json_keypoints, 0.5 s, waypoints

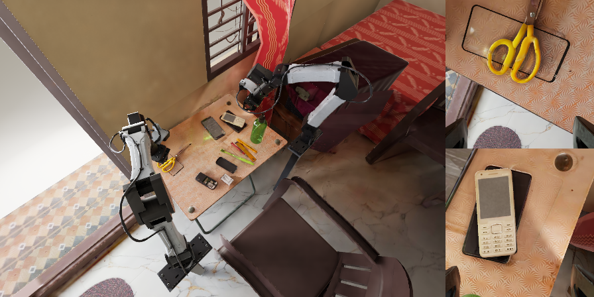R 301 -270 150, 45 15 -88, 29 -96 -1, 77. L 364 229 153, 14 -18 -97, -90 -43 -5, 73. Camera -152 353 946, 38 -37 -85, -70 -71 0
{"right": {"points": [247.1, -287.4, 255.4, 286.6, -223.2, 150.2, 315.1, -316.2, 149.1]}, "left": {"points": [346.6, 250.0, 269.4, 322.0, 208.8, 150.0, 405.5, 248.7, 155.0]}}

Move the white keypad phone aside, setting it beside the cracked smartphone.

{"right": {"points": [256.8, -248.2, 218.6, 297.6, -181.6, 115.2, 329.7, -273.4, 114.6]}, "left": {"points": [391.1, 176.9, 222.4, 349.7, 154.4, 103.9, 435.8, 159.9, 104.2]}}
